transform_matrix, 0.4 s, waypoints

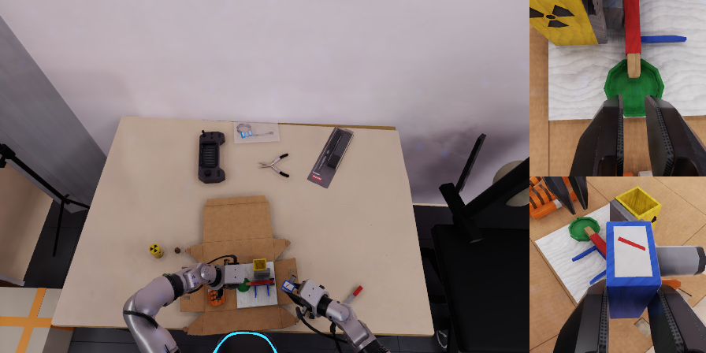R 246 -107 114, 42 75 -50, 88 -48 1, 22. L 272 53 43, 6 -58 -81, -100 -9 0, 14. Camera 67 -23 1098, 48 1 -87, 5 -100 2
right matrix: 0.231 0.875 0.425 0.246 0.444 -0.483 0.754 -0.107 0.865 0.014 -0.501 0.114; gripper: 0.022
left matrix: 0.070 -0.996 0.056 0.272 -0.810 -0.090 -0.580 0.053 0.583 -0.005 -0.813 0.043; gripper: 0.014

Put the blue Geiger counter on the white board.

right matrix: 0.132 0.972 0.194 0.223 0.507 -0.235 0.829 -0.064 0.852 -0.011 -0.524 0.094; gripper: 0.010
left matrix: 0.119 -0.990 0.081 0.270 -0.795 -0.144 -0.590 0.047 0.595 0.006 -0.803 0.040; gripper: 0.016
